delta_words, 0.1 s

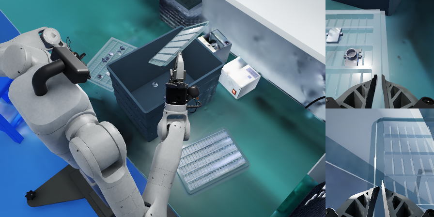R 57 661 607, 5 -67 74, -18 72 67, 9. L -368 1086 841, 62 71 -34, -48 1 -88, 10. Camera 1135, 0 86 52, 100 0 0

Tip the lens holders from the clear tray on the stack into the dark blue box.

R left 12 up 4 near 11 tipaway 2 cw 2 tipright 7 close 9 L right 1 up 1 tipaway 0 close 10
